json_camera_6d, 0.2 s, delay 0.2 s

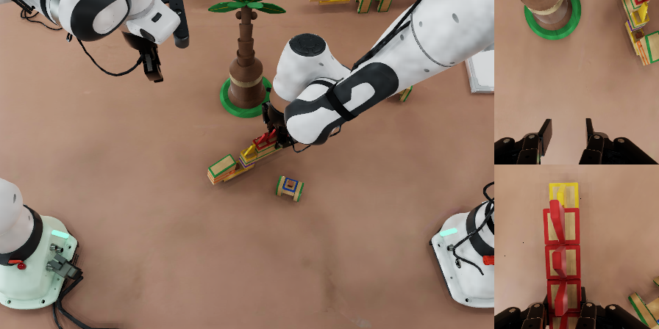R 73 -65 1103, -11 48 87, 52 78 -36, 32. L -206 -213 952, 2 40 92, 20 90 -40, 42. Camera 1048, -2 -40 -92
{"right": {"position": [0.073, -0.065, 1.103], "rotation": [0.849, -0.411, 0.333, 0.517, 0.777, -0.359], "gripper": 0.032}, "left": {"position": [-0.206, -0.213, 0.952], "rotation": [0.980, -0.192, 0.058, 0.199, 0.897, -0.396], "gripper": 0.042}}

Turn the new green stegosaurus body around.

{"right": {"position": [0.078, -0.096, 1.067], "rotation": [0.859, -0.442, 0.260, 0.511, 0.782, -0.357], "gripper": 0.000}, "left": {"position": [-0.206, -0.213, 0.952], "rotation": [0.980, -0.192, 0.058, 0.199, 0.897, -0.396], "gripper": 0.042}}
